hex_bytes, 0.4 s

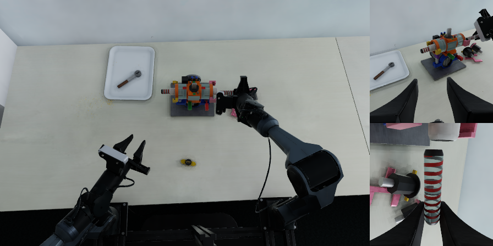R 206 859 428, 0 71 71, -2 -71 71, 17. L -141 783 220, 43 23 87, 90 -1 -44, 42. Camera 993, 1 94 34, 100 -1 0

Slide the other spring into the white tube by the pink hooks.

80E8017FE800800800FFF800800800800800800949
